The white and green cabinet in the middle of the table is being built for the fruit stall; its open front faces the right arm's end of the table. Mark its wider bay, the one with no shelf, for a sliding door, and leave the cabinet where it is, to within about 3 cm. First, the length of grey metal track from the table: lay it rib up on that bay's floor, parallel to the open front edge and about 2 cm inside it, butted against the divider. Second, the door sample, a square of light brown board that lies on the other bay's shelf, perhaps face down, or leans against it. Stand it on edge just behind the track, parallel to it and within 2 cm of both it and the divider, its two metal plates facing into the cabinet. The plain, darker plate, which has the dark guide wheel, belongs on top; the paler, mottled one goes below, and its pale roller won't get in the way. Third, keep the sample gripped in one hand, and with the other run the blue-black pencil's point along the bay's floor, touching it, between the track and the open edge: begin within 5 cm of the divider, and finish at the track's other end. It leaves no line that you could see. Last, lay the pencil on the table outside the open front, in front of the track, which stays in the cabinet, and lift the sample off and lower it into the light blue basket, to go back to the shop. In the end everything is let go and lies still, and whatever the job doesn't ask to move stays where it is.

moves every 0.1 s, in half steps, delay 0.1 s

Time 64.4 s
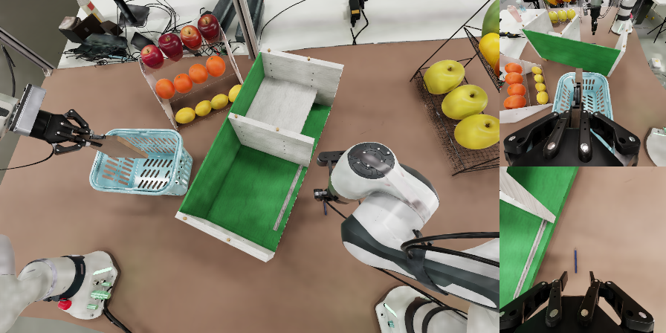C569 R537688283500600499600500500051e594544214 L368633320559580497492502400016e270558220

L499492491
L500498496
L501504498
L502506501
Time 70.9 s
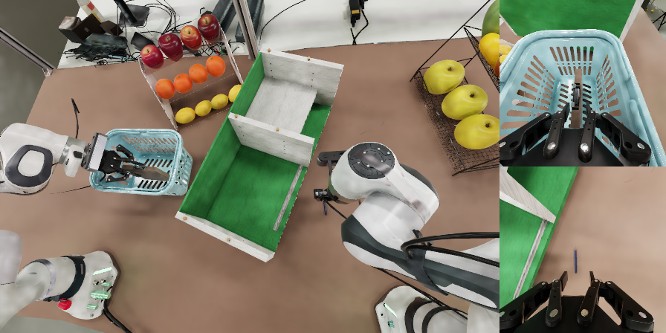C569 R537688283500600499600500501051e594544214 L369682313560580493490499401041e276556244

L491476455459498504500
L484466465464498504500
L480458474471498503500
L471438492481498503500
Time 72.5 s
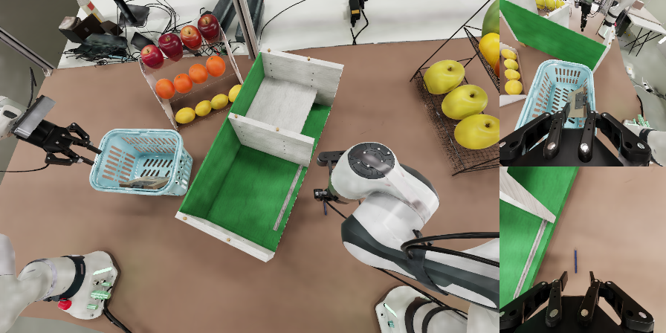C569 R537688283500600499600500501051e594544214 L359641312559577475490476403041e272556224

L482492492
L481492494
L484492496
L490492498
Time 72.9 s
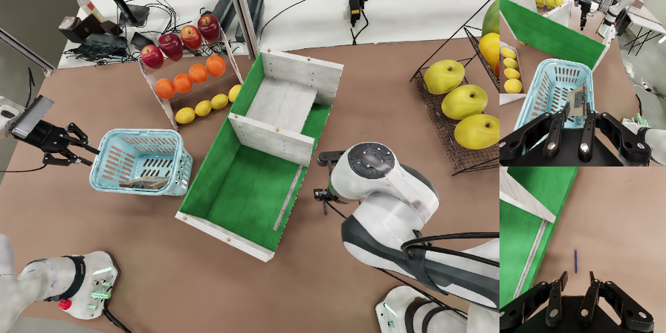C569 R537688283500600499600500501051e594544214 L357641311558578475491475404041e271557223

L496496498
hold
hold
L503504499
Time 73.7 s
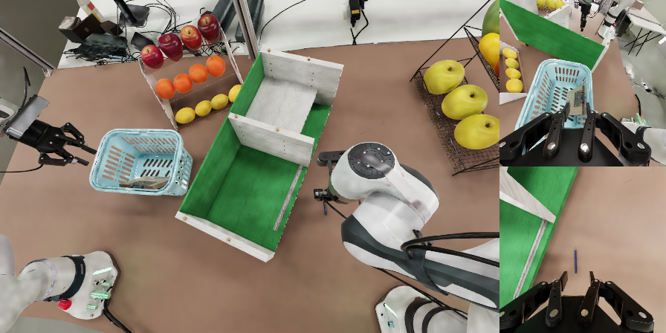C569 R537688283500600499600500501051e594544214 L356639311558577475491476403041e269558222

L503504499
L502504501
L502504501
hold
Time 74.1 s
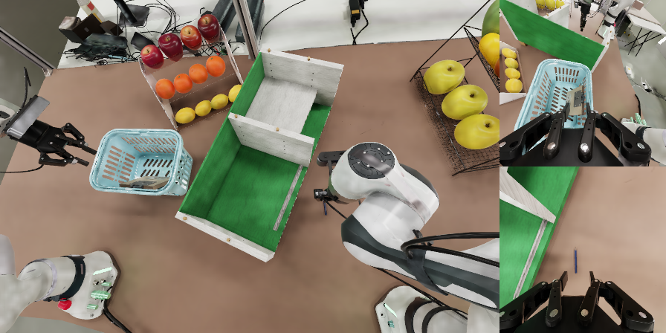C569 R537688283500600499600500501051e594544214 L356640311558577475491475403041e269558222

hold
hold
hold
hold
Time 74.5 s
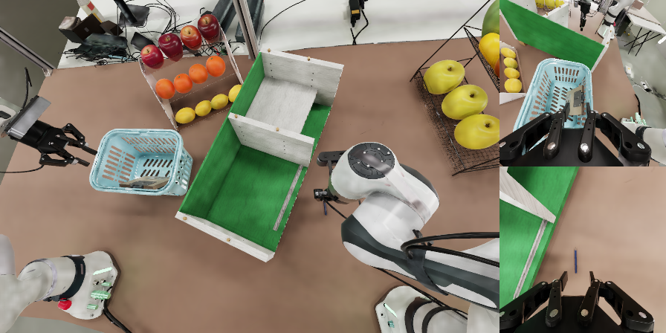C569 R537688283500600499600500501051e594544214 L356640311558577475491475404041e270558222

hold
hold
hold
hold
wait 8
done
